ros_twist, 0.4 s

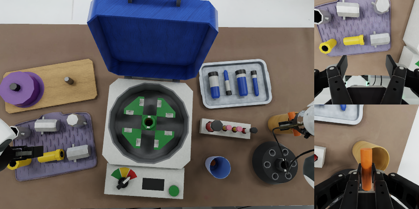R 488 -483 158, 4 -33 -94, 15 -93 33, 21. L 401 358 272, 0 0 -100, 6 -100 0, 68. Camera 444 9 851, 16 -2 -99, 0 -100 2

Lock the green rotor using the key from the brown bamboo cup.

right_twist: {linear: {x: 0.001, y: 0.000, z: 0.000}, angular: {x: 0.00, y: 0.00, z: 0.00}}
right_gripper: {position: 0.000}
left_twist: {linear: {x: -0.001, y: 0.000, z: 0.000}, angular: {x: 0.00, y: 0.00, z: 0.00}}
left_gripper: {position: 0.068}
